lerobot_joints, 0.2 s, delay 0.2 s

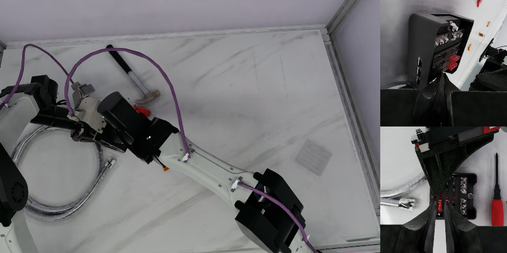R joints 48 134 113 -19 -13 -13, 382 176 84, 32 71 -63, 92 -40 2, 13. L joints 4 137 104 -68 54 13, 393 203 34, -5 -81 -58, -3 -58 81, 0. Camera 142 -10 763, 34 -4 -94, -8 -100 1
{"right_j1.pos": 48.4, "right_j2.pos": 134.1, "right_j3.pos": 112.9, "right_j4.pos": -19.2, "right_j5.pos": -12.7, "right_j6.pos": -12.6, "right_grip.pos": 16, "left_j1.pos": 4.1, "left_j2.pos": 137.3, "left_j3.pos": 104.1, "left_j4.pos": -67.6, "left_j5.pos": 53.8, "left_j6.pos": 12.8, "left_grip.pos": 0}

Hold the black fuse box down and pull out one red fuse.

{"right_j1.pos": 48.6, "right_j2.pos": 136.0, "right_j3.pos": 113.7, "right_j4.pos": -19.9, "right_j5.pos": -12.4, "right_j6.pos": -12.6, "right_grip.pos": 14, "left_j1.pos": 4.4, "left_j2.pos": 138.0, "left_j3.pos": 104.2, "left_j4.pos": -67.2, "left_j5.pos": 53.3, "left_j6.pos": 12.1, "left_grip.pos": 0}
